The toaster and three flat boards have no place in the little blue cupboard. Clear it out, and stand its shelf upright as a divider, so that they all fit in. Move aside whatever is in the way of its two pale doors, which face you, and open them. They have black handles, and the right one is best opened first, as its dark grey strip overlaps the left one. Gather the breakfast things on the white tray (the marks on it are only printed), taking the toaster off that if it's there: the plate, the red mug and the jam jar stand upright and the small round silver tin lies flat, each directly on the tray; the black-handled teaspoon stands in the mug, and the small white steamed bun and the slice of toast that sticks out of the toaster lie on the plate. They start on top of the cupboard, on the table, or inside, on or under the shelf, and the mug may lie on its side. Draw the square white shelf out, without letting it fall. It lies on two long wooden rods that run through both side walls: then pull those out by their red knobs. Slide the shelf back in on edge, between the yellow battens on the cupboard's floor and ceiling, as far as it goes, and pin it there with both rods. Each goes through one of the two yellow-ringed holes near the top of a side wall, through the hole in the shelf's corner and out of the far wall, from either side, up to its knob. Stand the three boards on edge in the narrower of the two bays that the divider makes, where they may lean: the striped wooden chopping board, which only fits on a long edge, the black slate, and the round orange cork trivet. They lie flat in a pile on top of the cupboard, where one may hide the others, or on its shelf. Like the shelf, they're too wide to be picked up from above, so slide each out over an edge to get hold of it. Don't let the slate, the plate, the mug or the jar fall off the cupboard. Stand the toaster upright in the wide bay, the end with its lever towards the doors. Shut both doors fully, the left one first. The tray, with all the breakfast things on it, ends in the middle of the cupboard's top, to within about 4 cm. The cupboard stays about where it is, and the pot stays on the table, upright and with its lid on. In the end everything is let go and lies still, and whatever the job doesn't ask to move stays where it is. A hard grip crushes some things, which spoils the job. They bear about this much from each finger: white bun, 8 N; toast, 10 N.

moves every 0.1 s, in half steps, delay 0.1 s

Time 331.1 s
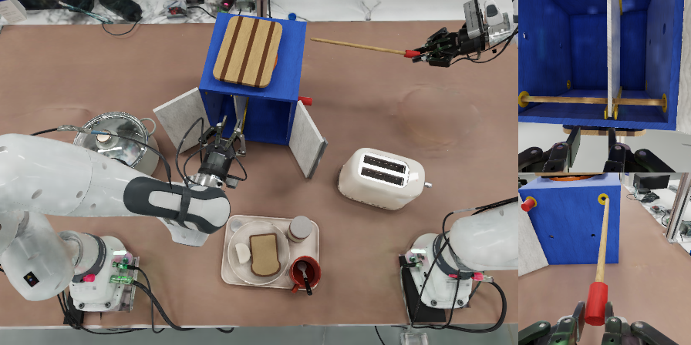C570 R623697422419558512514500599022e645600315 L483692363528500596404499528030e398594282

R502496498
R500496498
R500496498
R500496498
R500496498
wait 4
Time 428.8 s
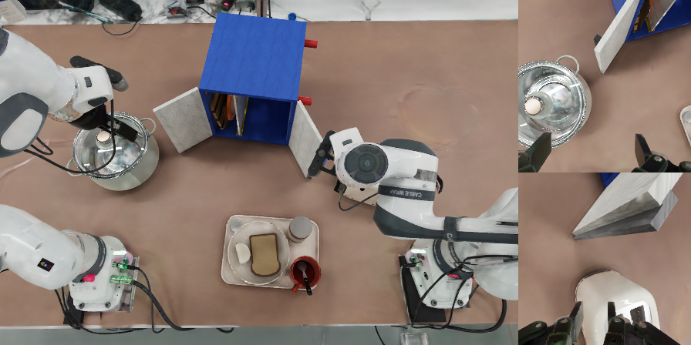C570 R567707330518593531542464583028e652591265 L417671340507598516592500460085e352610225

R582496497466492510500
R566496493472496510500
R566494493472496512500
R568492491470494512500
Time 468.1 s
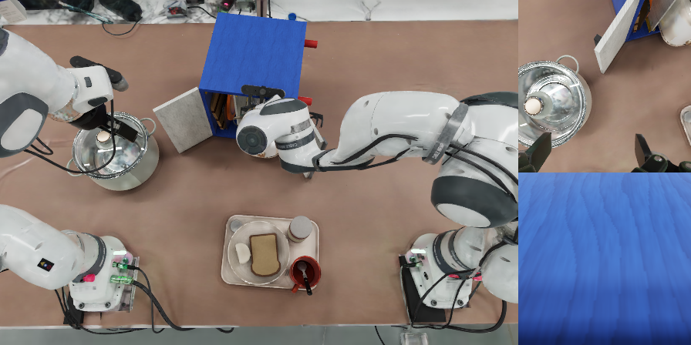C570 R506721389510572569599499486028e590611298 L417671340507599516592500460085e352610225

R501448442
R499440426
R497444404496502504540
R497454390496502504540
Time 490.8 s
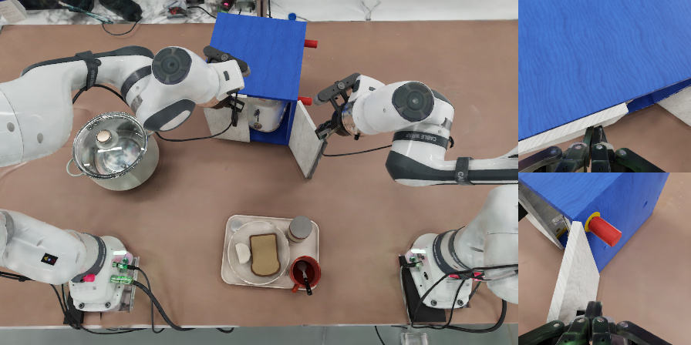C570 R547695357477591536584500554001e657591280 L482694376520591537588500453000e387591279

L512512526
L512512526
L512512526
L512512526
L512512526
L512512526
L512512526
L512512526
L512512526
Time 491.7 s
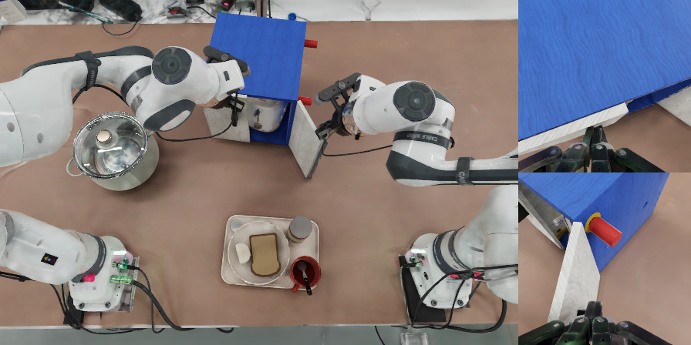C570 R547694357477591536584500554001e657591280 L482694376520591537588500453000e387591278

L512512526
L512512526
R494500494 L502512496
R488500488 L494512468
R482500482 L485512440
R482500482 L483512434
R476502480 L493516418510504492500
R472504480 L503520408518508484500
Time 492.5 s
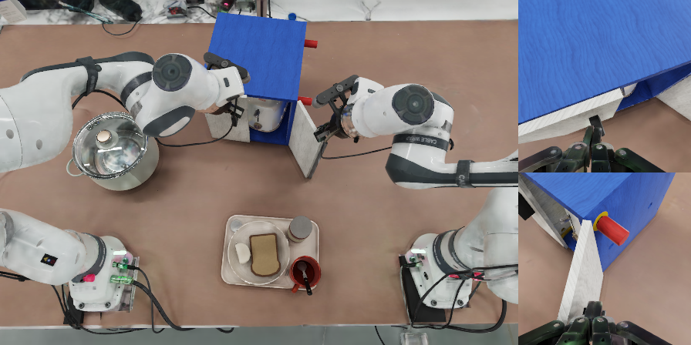C570 R545694355476590536583500556001e657591280 L482696370520591537588500452001e386591275

R470504480 L507526408520510482500
R456506477 L513536408524512478500
R442506475 L519538412528514476500
R442508479 L515534430526514480500
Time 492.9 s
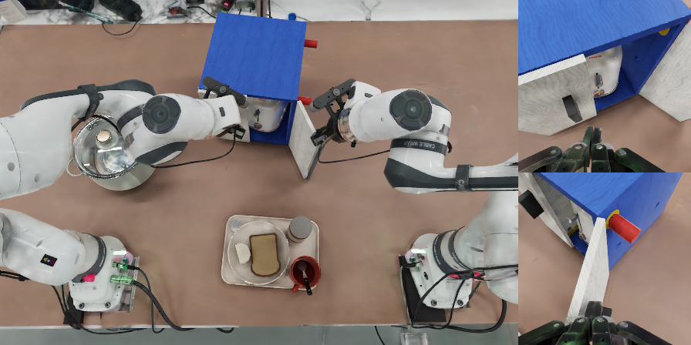C570 R542693351475590535583501556001e656591280 L487700358533583545584496445000e387591268

R426508487498506498500 L507538428520512484520
R414508495500506496500 L503538426516510486520
R402508501500506496500 L503538418514508488520
R416510505500506496500 L497528436512504492508
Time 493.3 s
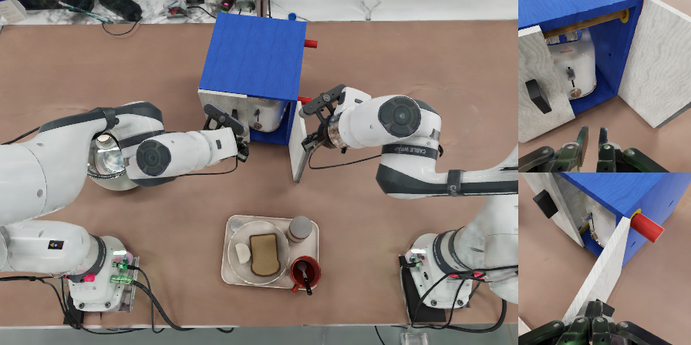C570 R535693347474590534582502557001e651590281 L492706346544576547579492439021e392592262

R412510515502506496500 L483526432502500500500
R408510523502506496500 L477520428494496504500
R400510527502506496500 L479520414484494506500
R394510541502506496500 L477522404474492510500
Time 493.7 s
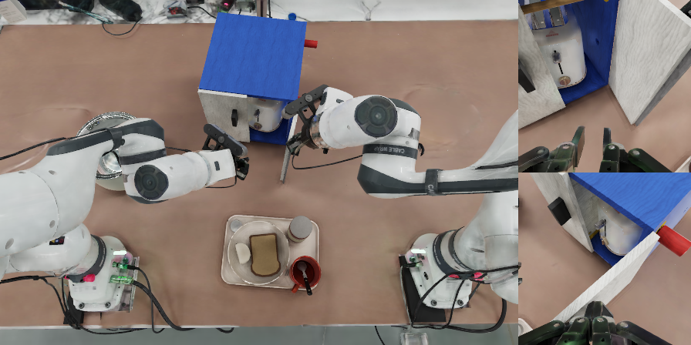C570 R525693348475591534583502556001e641590283 L490709337543578546579494438021e391593256

R389512555502506496500 L475524402466490514500
R399512559502504496500 L477528410466490514500
R405514573502502494500 L475538404460492518500
R413514583504500494500 L473544402458492520500
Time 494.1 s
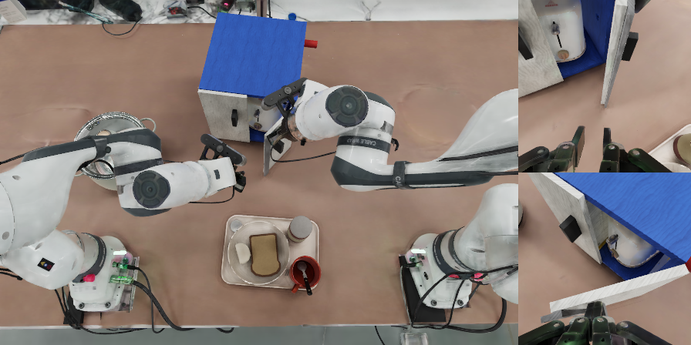C570 R513693353475591534584503555001e629591285 L486710325535586538583490445021e380592258

R429514577504500494500 L479540420464496518500
R443514575504502494500 L481536418464494520500
R453514571504502496500 L481532416462492522500
R463512560504502496500 L487526428468494518500
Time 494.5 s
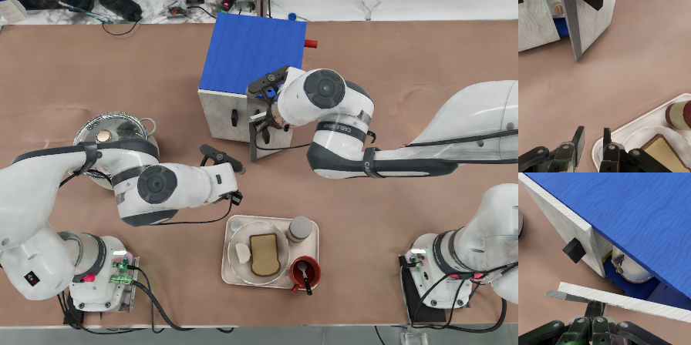C570 R506693362475591534583503555001e620593287 L481714313525594522587489452021e374591261

R471512556504502496500 L487524422470492516500
R473512552504502496500 L485528418470488516500
R475514550504502496500 L483530414470488518500
R477514546504500496500 L485530410474484518500
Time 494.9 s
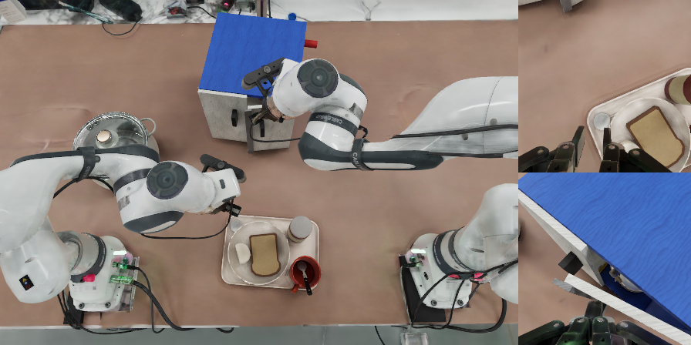C570 R504693367475591534584503555001e616594288 L479717302516598509590489458021e372591262

R481516544504500494500 L487530406478480516500
R484516542504500494500 L487534400480476516500
R484516538 L491530418484480514500
R484516536 L493530416490478512500
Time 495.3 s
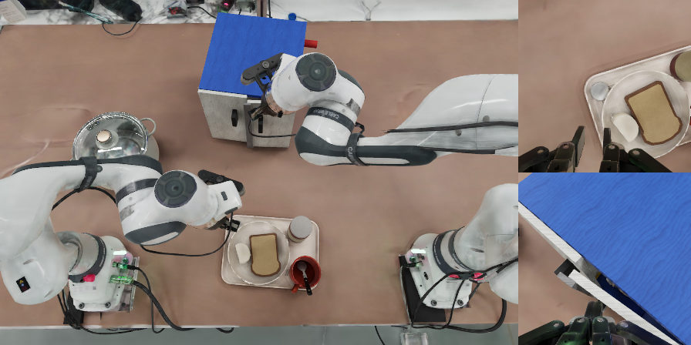C570 R504693370475591534583502555001e615594289 L476719289510600501594491467021e372591262

R486516534 L493532414494476512500
R486516534 L491534402496472512500
R486516530 L491532416496476510500
R488516530 L491538418498476510500
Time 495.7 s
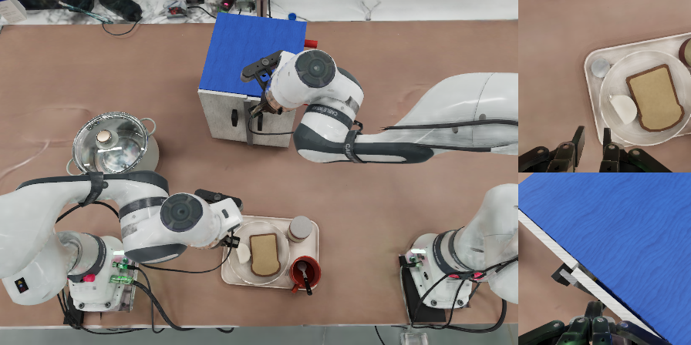C570 R504693371475591534583502555001e614595289 L475722278506600500597495478021e373591261

R488516530 L489544418498474512500
R488516530 L487550416498474512500
R488516528 L491542436498482508500
R488516528 L496548458498488506500
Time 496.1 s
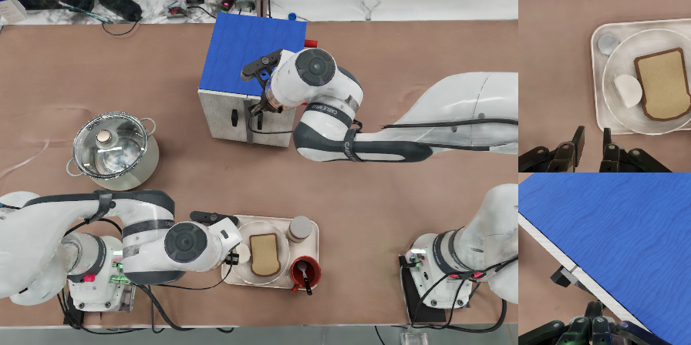C570 R504693372475591534583502555001e614595289 L473727267501600501599499489021e376591260

R488516528 L504552478498492502500
R488516528 L506558486498494502500
R488516528 L504550492
R488514528 L500550496
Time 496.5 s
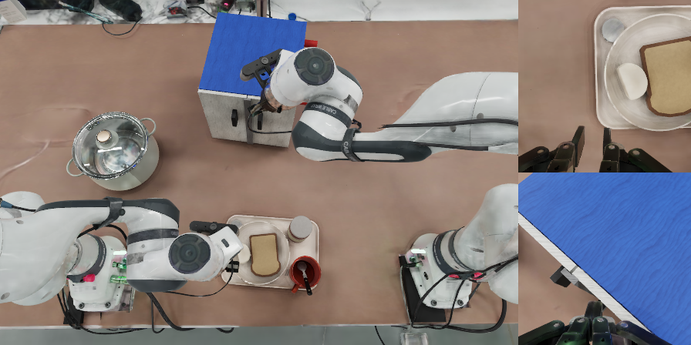C570 R504693372476591534583502555001e613595289 L473732264500600499600500492021e380591262

R490514528 L500544500
R490514528 L502540500
R490512528 L500538500
R490512528 L500538500
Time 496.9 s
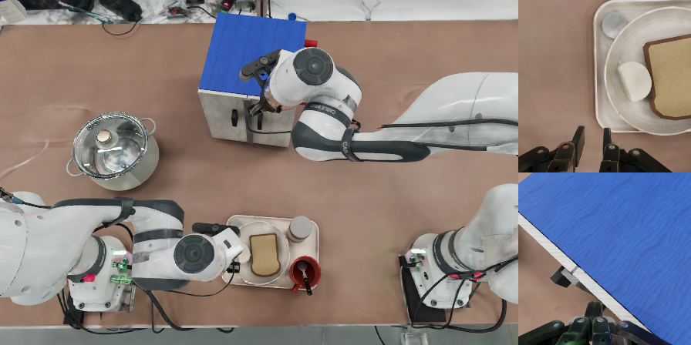C570 R504693372476591534583502555001e613595289 L473736264500600499600500492021e385591265

R490512528 L498538500
R490512528 L498538500
R492512528 L498532500
R490512528 L496528498
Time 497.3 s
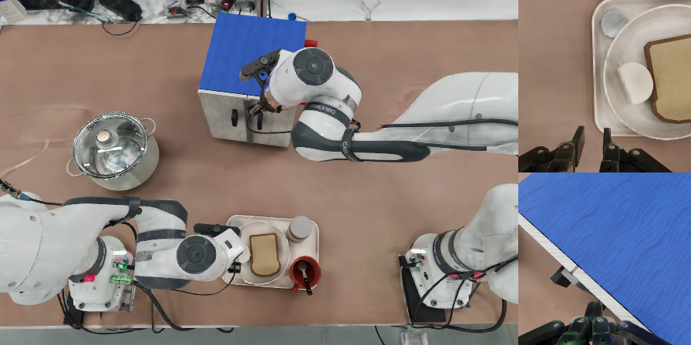C570 R504693372476591534583502555001e613595289 L474738264500600499600500492021e388591266

R490512528 L496522498
R492512528 L498518498
R490512528 L498516498
R490512528 L498516500
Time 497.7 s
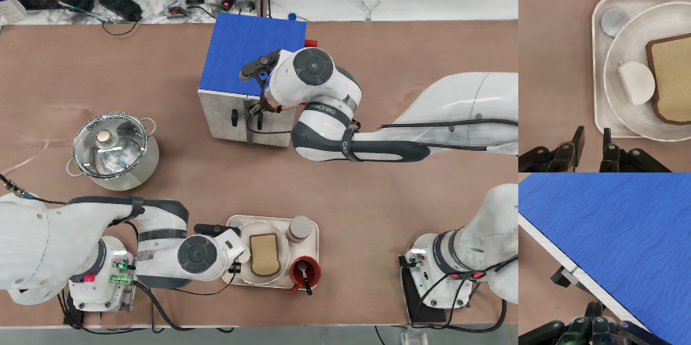C570 R504693372476591534583502555001e613595289 L474739264499600499600500492021e389591267

R490512528 L496516498
R490512528 L496512498
R490512528 L498508500
R490512528
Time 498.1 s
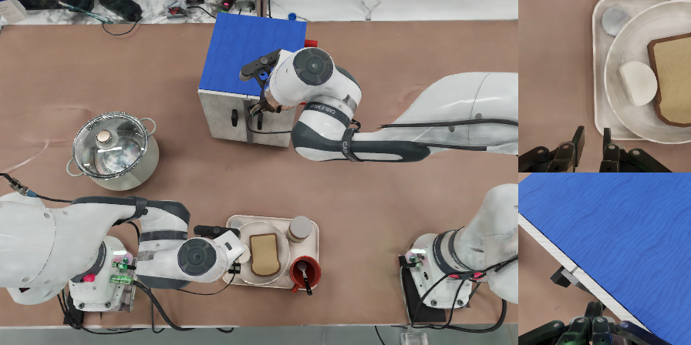C570 R504693372476591534583502555001e613595289 L473741264499600500600501493021e391592268

R490512528
R490512528 L500496502
R490512528 L500496500
R490512528 L500496500
R492512528 L500496500
R490512528 L500496500
R490512528 L500496500
R492512528 L500496500
R490512528 L500496500
R492512528 L500496500
R490512528 L500496500
R490512528 L500496500
R490512528 L500496502
R490512528 L500496502
R492512528 L500496500
R490512528 L500496500
R486514498
R482514468
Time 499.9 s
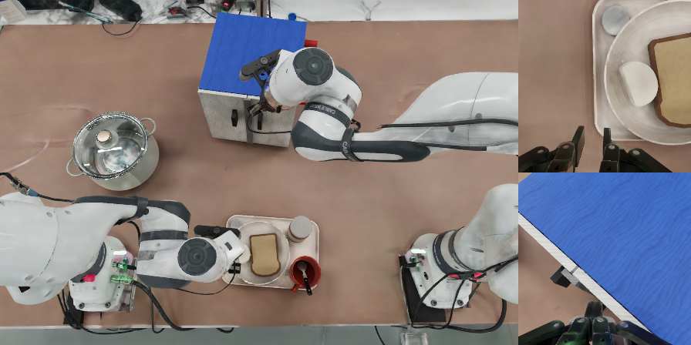C570 R504693372476591534583502555001e613595289 L474741264500600500600500493021e391592268

R479514438
R483514438
R489520424502508492500
R499522418502512486500
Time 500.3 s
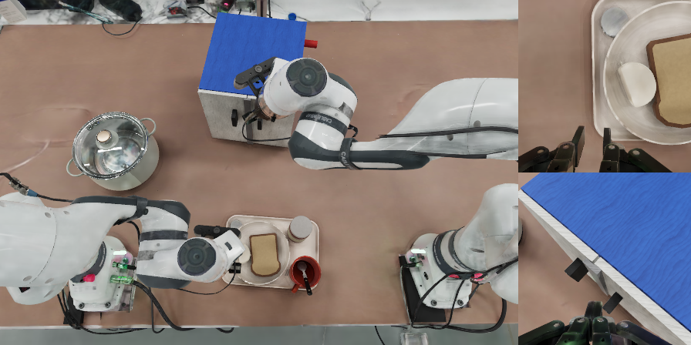C570 R500694364476591534583501556001e612595288 L474741264500600500600500493021e391592268

R501524408502516482500
R501518426504512486500
R499516426504514484500
R501518428506518482500
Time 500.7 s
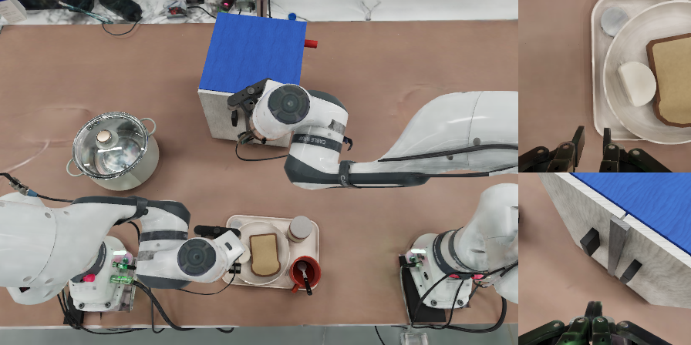C570 R499698351485593533586496551001e612595285 L474741264500600500600500493021e391592268

R499520422506522478500
R495516440508518482500
R501522444510522486520
R511532446514526488520
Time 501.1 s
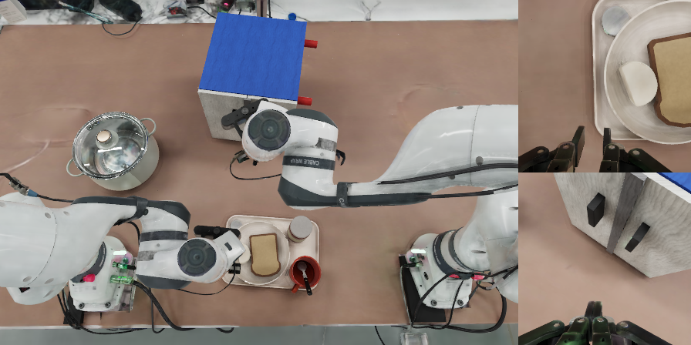C570 R501699339496594533589489544001e610595283 L473741264500600500600500493021e391592268

R523538440514530488520
R517532454514524490509
R532532460516524498500
R552532469520528504500
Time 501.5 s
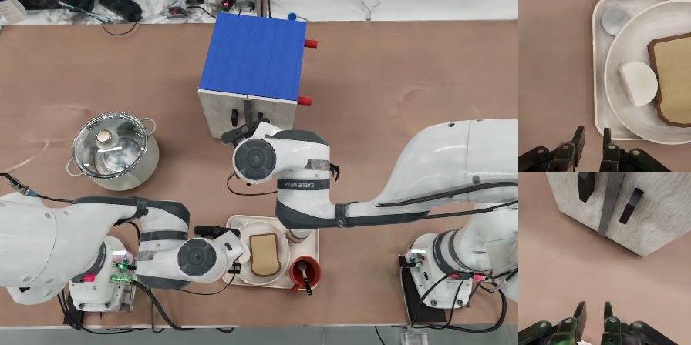C570 R503703330504593535593483532021e610595281 L473741264500600500600500493021e391592268

R568534469520530508500
R586532465520530512500
R594524463518530518500
R596520463516528522500
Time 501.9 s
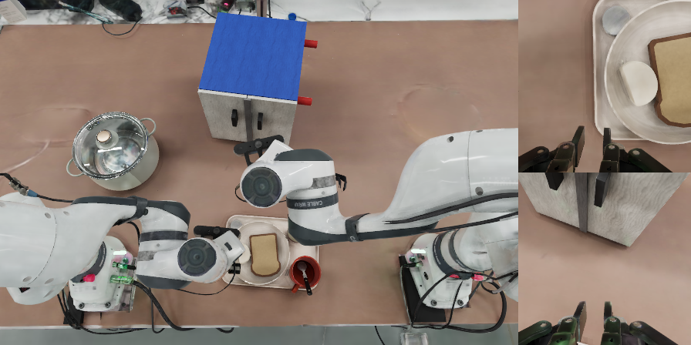C570 R513709326508590542598484515021e613594280 L473741264500600500600500493021e391592268

R597518455510524522500
R595518445506520522500
R591518439502518522500
R569512451502514518500
